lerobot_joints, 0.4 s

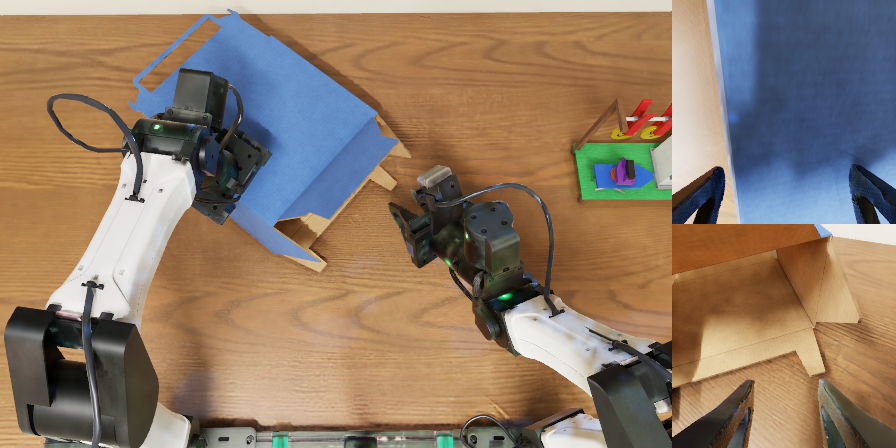R joints 23 87 26 35 -14 0, 351 -68 99, 71 54 -44, 56 -82 -11, 38. L joints -10 99 79 -53 9 -62, 374 170 126, 25 -18 -95, 75 -58 31, 73. Camera 53 36 883, 32 0 -95, 0 -100 0
{"right_j1.pos": 22.6, "right_j2.pos": 87.4, "right_j3.pos": 26.3, "right_j4.pos": 35.0, "right_j5.pos": -13.6, "right_j6.pos": 0.0, "right_grip.pos": 40, "left_j1.pos": -9.5, "left_j2.pos": 99.0, "left_j3.pos": 79.0, "left_j4.pos": -52.9, "left_j5.pos": 8.7, "left_j6.pos": -61.8, "left_grip.pos": 78}

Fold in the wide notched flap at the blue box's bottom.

{"right_j1.pos": 23.1, "right_j2.pos": 96.4, "right_j3.pos": 25.3, "right_j4.pos": 42.6, "right_j5.pos": -4.1, "right_j6.pos": -2.5, "right_grip.pos": 41, "left_j1.pos": -9.2, "left_j2.pos": 99.4, "left_j3.pos": 77.3, "left_j4.pos": -53.9, "left_j5.pos": 8.5, "left_j6.pos": -60.9, "left_grip.pos": 77}
